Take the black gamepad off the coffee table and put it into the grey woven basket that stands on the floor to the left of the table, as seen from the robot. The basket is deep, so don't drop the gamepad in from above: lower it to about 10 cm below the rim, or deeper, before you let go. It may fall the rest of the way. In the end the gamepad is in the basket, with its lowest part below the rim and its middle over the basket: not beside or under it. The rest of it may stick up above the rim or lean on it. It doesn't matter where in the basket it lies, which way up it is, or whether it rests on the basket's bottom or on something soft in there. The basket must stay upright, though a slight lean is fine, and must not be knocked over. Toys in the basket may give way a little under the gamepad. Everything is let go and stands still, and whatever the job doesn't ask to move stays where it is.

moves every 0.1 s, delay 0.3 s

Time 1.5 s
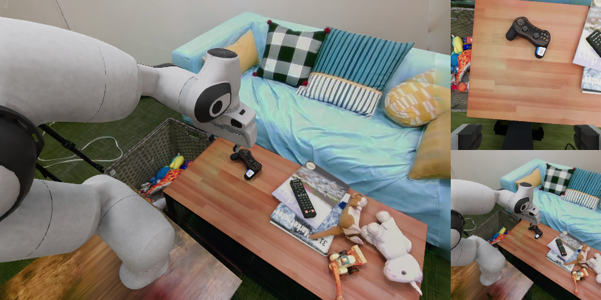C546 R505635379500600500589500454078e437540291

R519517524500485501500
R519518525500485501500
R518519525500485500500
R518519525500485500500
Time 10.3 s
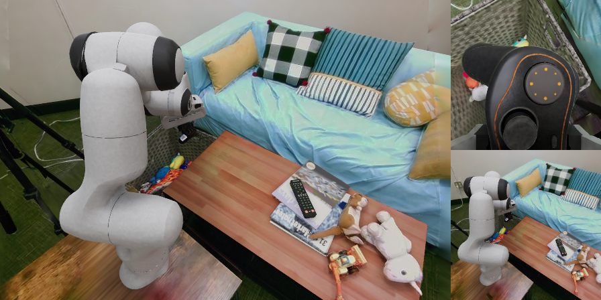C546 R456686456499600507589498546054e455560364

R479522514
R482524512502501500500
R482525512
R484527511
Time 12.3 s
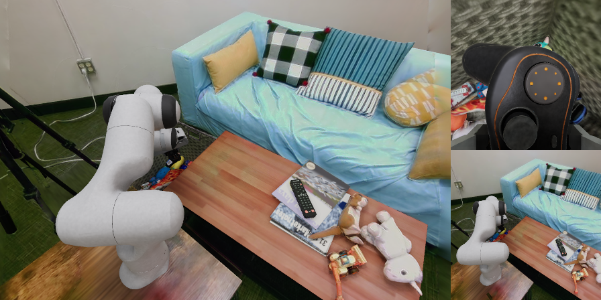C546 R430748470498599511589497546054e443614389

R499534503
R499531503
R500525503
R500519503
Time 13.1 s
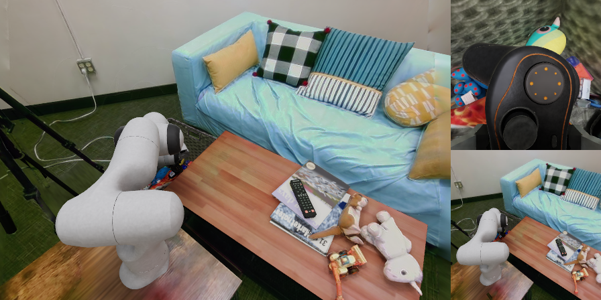C546 R430772471498599512589497546054e442639387

R499510501
R499506502
R499505502
R500507501
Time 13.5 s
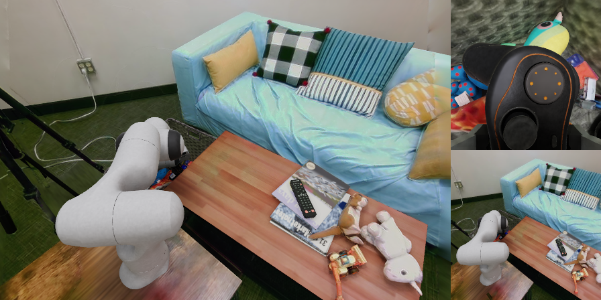C546 R430776471498599512589496546054e442644385

R500507501
R500504501
hold
hold
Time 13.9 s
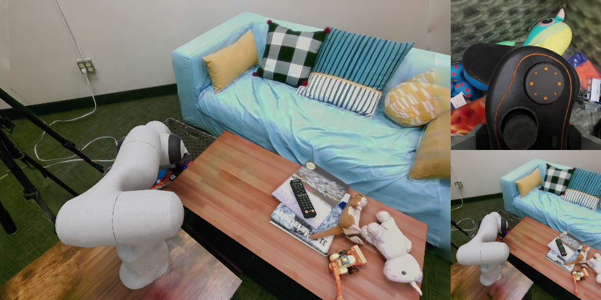C546 R430778471498599512589496546054e442647384

hold
R499499501500500500525
R500500501500500500525
R500500500500500500517
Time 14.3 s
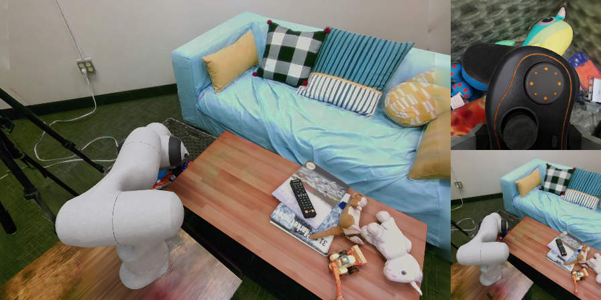C546 R430779471498599512589496546054e442649384

hold
hold
hold
R500488498
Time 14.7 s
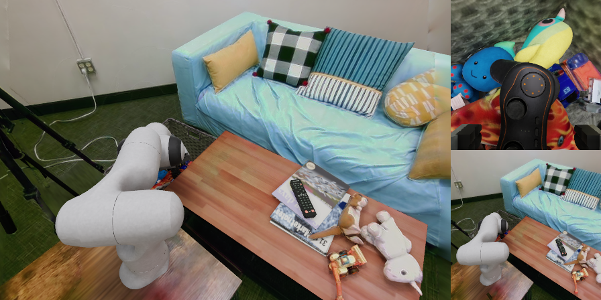C546 R430778471498599511589497546079e442648384

R501475497
R501458494
R502452493
R501452490
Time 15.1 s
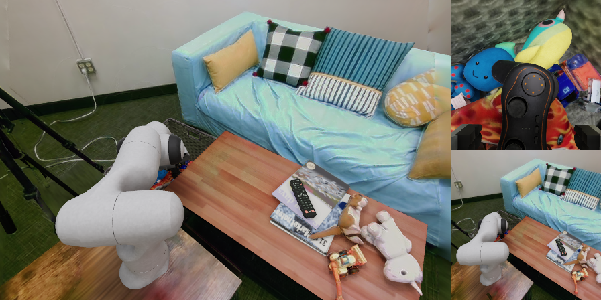C546 R430776471498599512589496546079e442644385

R502453491
R502453491
R502452492
R502452491
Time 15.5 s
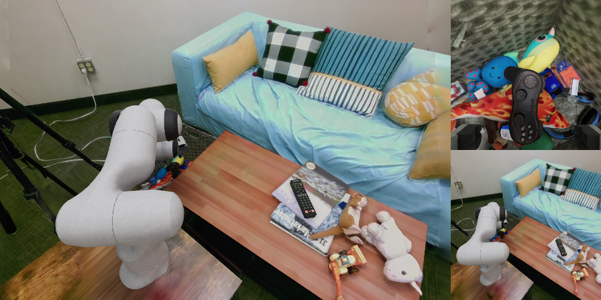C546 R430754469498599512589497546079e442619389

R501453492
R501460493
R501468494
R501486496
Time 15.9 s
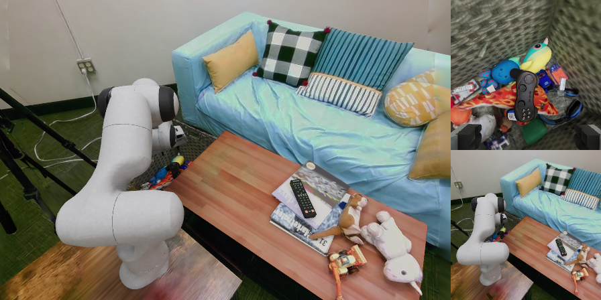C546 R430736467498599512589496546079e443601387

R501497497
R500503499
hold
hold
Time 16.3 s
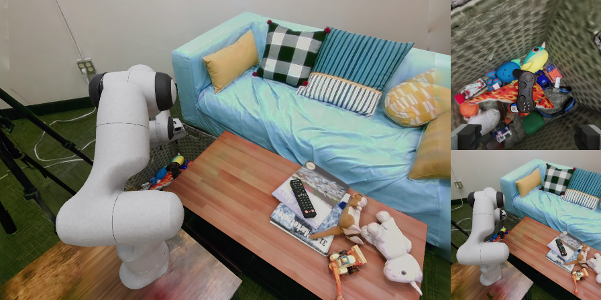C546 R431725465498599511589496546079e443590384

hold
hold
hold
hold
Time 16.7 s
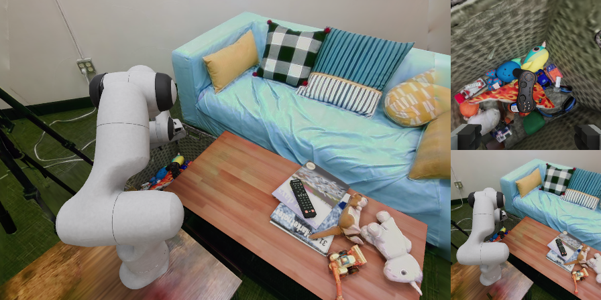C546 R430725465498599512589496546079e443591384

hold
hold
hold
hold
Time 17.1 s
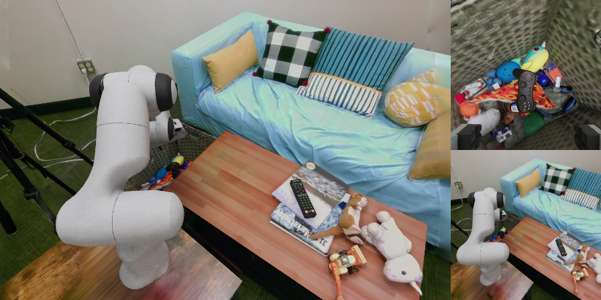C546 R430725465498599512589496546079e444591384

hold
hold
hold
hold
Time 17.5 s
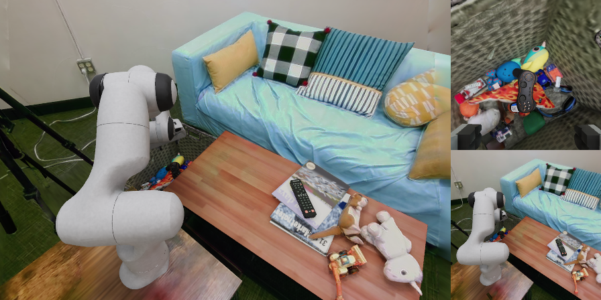C546 R430725465498599512589496546079e444591384

done
